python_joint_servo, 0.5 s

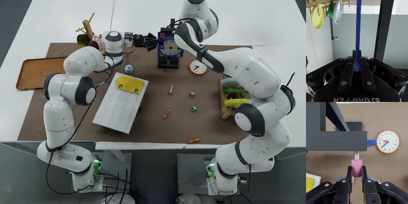R joints -7 6 34 -88 -13 109 34, 601 -147 360, 30 1 -95, -3 -100 -2, 17. L joints -20 31 -6 -86 -92 109 -64, 656 -36 280, -3 -100 -8, 100 -2 -3, 8. Camera -168 -4 1145, 44 1 -90, 2 -100 0
right.servo_j([-0.114, 0.112, 0.602, -1.538, -0.230, 1.911, 0.591])
right.gripper.move(0.017)
left.servo_j([-0.356, 0.548, -0.105, -1.503, -1.598, 1.894, -1.118])
left.gripper.move(0.008)

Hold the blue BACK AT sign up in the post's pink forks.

right.servo_j([-0.096, 0.178, 0.595, -1.463, -0.266, 1.892, 0.594])
right.gripper.move(0.000)
left.servo_j([-0.356, 0.548, -0.105, -1.503, -1.597, 1.894, -1.118])
left.gripper.move(0.000)
